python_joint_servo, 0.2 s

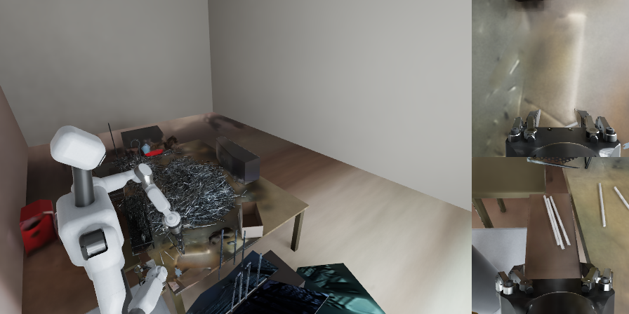R joints -66 45 -22 109 -10 -24 -36, 177 -4 -12, 1 59 -81, 100 -1 1, 82. L joints -17 -66 92 -92 -133 23 -44, 416 60 18, 13 -5 -99, -40 -92 0, 54. Camera 32 -1006 1263, 55 71 -45, 79 -62 0
right.servo_j([-1.157, 0.791, -0.388, 1.900, -0.174, -0.418, -0.628])
right.gripper.move(0.082)
left.servo_j([-0.295, -1.145, 1.608, -1.608, -2.319, 0.403, -0.770])
left.gripper.move(0.054)

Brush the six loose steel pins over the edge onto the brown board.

right.servo_j([-1.149, 0.812, -0.402, 1.897, -0.187, -0.439, -0.631])
right.gripper.move(0.040)
left.gripper.move(0.053)
